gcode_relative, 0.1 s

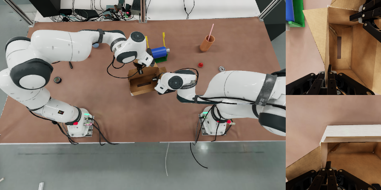R 269 -101 161, 49 12 -87, -23 97 1, 1. L 305 43 190, 0 1 -100, -97 -23 0, 4. Camera -151 9 1051, 30 1 -95, -1 -100 -1

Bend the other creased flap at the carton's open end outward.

T1 G91 G1 X0.0 Y0.0 Z0.0 A0.0 B0.0 C0.0 S1.3
T2 G91 G1 X0.1 Y0.1 Z-0.4 A0.0 B0.0 C0.0 S0.1
